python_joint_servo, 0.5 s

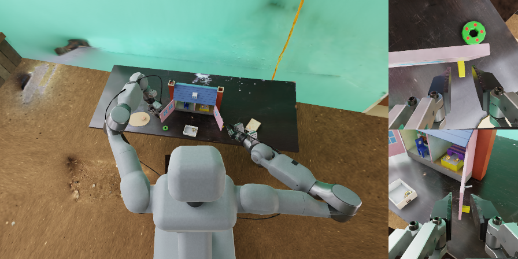R joints 33 -5 -87 135 81 -11 16, 455 -201 191, 78 38 -50, 44 -90 0, 23. L joints -31 -66 95 -37 -44 -34 83, 593 227 64, -20 -27 -94, -80 60 0, 24. Camera -142 7 1274, 47 -1 -88, 0 -100 1
right.servo_j([0.570, -0.089, -1.521, 2.358, 1.415, -0.196, 0.278])
right.gripper.move(0.023)
left.servo_j([-0.546, -1.150, 1.655, -0.647, -0.772, -0.585, 1.446])
left.gripper.move(0.024)

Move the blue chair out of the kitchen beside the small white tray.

right.gripper.move(0.024)
left.servo_j([-0.805, -1.154, 1.939, -0.726, -1.120, -0.549, 1.488])
